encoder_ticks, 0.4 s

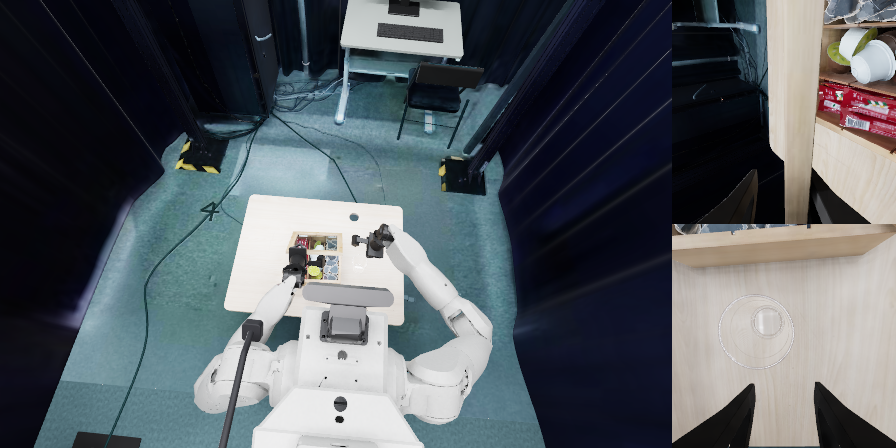R joints -28 -37 46 100 30 -44 82, 514 -108 151, 0 24 -97, 100 -4 0, 39. L joints -13 28 -19 -129 -80 34 57, 472 178 232, 79 3 -61, -61 -2 -79, 32. Camera -16 20 1446, 45 2 -89, 7 -100 2
1728,1626,2570,3190,2387,1553,2986,39,1900,2363,1832,575,1138,2434,2695,32

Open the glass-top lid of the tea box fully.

1728,1627,2570,3190,2387,1553,2986,40,2069,2349,1836,621,1148,2409,2929,31
